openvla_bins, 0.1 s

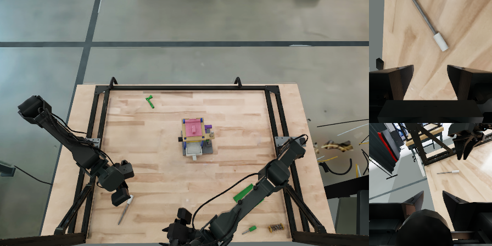R -73 406 781, -84 22 50, 19 -74 64, 39. L -237 283 903, 38 67 63, -39 -51 77, 51. Camera 1027, 1 -42 -91

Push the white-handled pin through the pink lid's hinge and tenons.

128 128 128 128 128 128 125 127 130 135 122 99 130 166
